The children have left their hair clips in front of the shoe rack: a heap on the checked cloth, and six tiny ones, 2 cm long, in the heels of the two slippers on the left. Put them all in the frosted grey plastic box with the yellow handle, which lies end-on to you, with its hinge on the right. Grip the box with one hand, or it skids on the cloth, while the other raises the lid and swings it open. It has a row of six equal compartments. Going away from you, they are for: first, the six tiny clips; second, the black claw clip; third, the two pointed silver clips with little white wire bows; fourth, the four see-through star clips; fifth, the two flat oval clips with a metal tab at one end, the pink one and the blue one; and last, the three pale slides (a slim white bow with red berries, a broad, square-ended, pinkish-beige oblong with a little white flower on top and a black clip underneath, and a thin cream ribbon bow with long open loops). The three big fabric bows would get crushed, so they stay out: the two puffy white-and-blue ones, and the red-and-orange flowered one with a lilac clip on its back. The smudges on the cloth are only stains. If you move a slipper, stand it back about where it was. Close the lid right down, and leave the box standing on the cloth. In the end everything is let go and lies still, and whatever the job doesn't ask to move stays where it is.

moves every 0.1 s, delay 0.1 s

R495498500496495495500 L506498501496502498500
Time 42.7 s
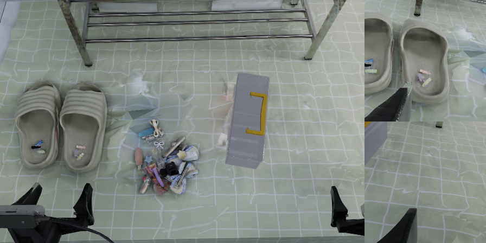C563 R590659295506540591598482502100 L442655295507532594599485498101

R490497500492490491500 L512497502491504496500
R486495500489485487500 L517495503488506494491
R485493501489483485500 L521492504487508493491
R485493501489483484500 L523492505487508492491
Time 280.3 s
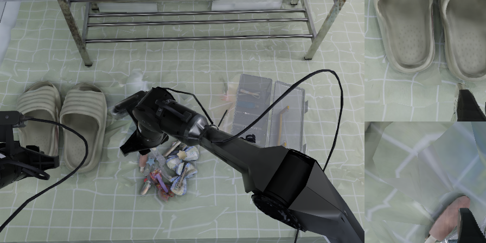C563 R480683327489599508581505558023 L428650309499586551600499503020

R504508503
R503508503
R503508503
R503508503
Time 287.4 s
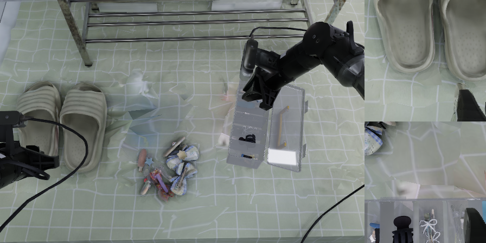C563 R537662351456590508521502598013 L428650309499586551600499503020

hold
hold
hold
hold
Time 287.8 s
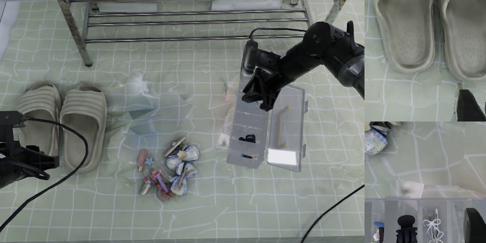C563 R537662350456589506520503598013 L428650309499586551600499503020

hold
R501509500
R503518499
R503525499
R502529501
R501530502
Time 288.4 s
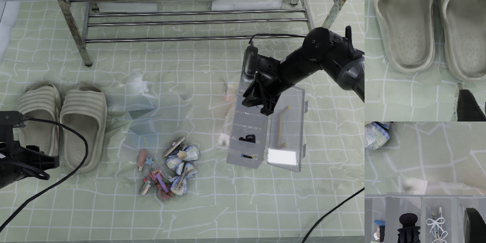C563 R538666349455589505519504598013 L428650309499586551600499503020

R501530502
R501523503
R500516503
R500509502
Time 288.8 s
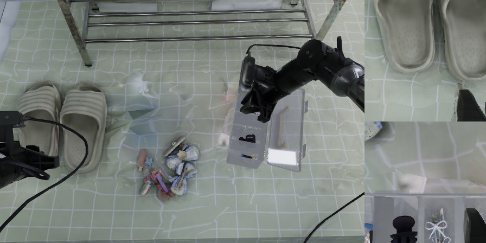C563 R538674349455589505519504598013 L428650309499586551600499503020

R500506502
R500505501500501500514
R500505501500501500506
R500505501
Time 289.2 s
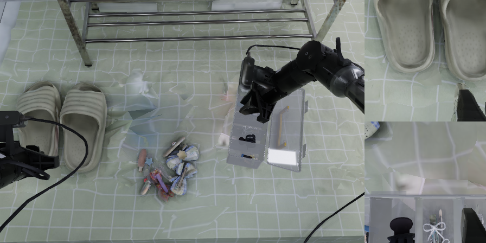C563 R538674350455589506519503598020 L428650309499586551600499503020

R501505500
R501504500
R500503500
hold
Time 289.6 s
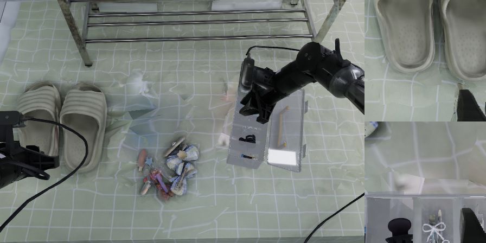C563 R538675350455589506520503598019 L428650309499586551600499503020

R504489499499502499500
R508477496498503499500
R498479493494508498500
R486482491490513496500
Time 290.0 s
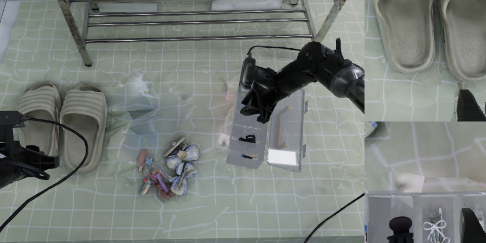C563 R539674349456589506522505597019 L428650309499586551600499503020

R477489489488517495500
R471493486487518494500
R470496484487519494500
R471497485487520494500
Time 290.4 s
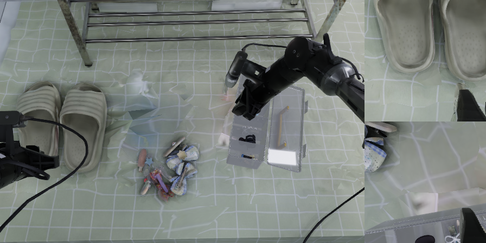C563 R532671347461592503541515590019 L428650309499586551600499503020

R471498485488520493500
R472498485489521493500
R472498484490521493500
R472498484491522493500
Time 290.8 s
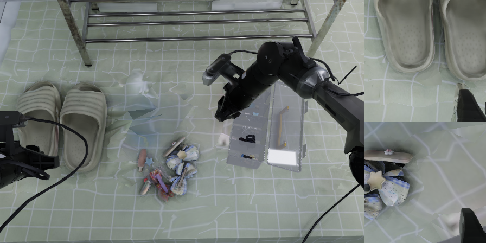C563 R522671342468595499561522576019 L428650309499586551600499503020

R473497484492522493504
R473496484493523493500
R473496484494523493500
R473496483495523494500
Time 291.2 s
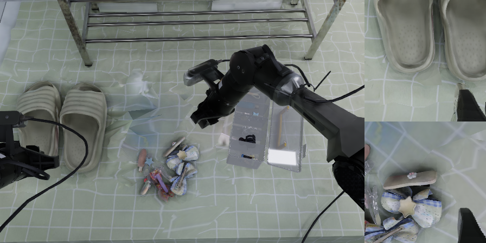C563 R513671337474596498579523556022 L428650309499586551600499503020

R473496483496523494500
R474495483497524495500
R474494483498524495500
R474494482499525496500
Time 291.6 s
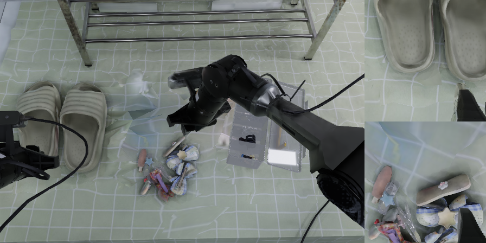C563 R504670332479598499592520533022 L428650309499586551600499503020

R474494482499525496500
R474494481500525497500
R472497480500524498505
R470499479500523498505
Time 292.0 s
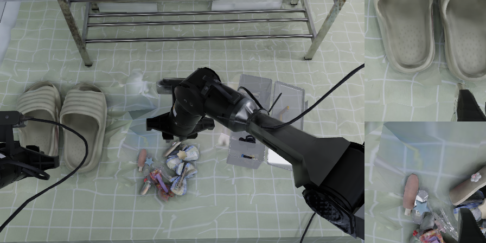C563 R494670326483598503598517507023 L428650309499586551600499503020

R472504481500519498500
R476507484500514498500
R482507487501510498500
R489504492501506498500
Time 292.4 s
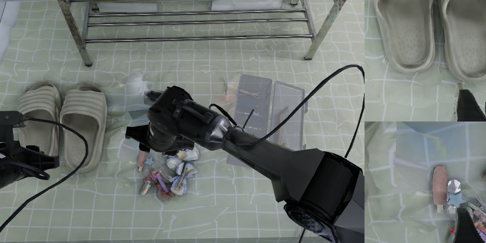C563 R485672319485599506598516487027 L428650309499586551600499503020

R492503495501503498500
R493503496
R494503496
R494503495501501498500
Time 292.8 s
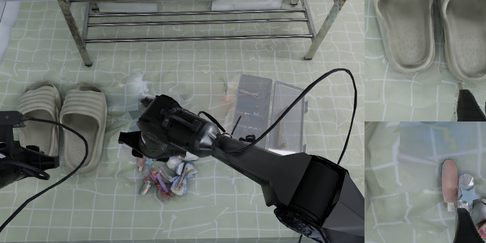C563 R482675317486599506598515484027 L428650309499586551600499503020

R494502496
R494502497
R495502497
R495501497501501498500
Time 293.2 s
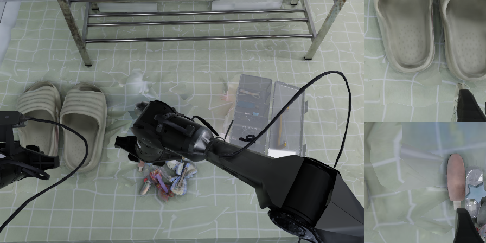C563 R480677316487599505598514483027 L428650309499586551600499503020

R497499498
R499497499
R500496499
R500496500
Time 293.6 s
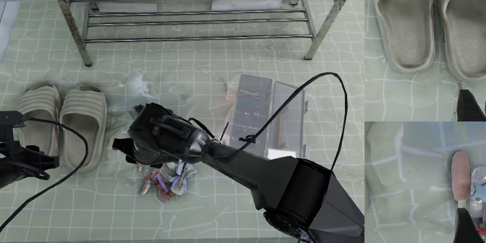C563 R479678315487599505598513482027 L428650309499586551600499503020

R501496500
R501497500
R501498500
hold
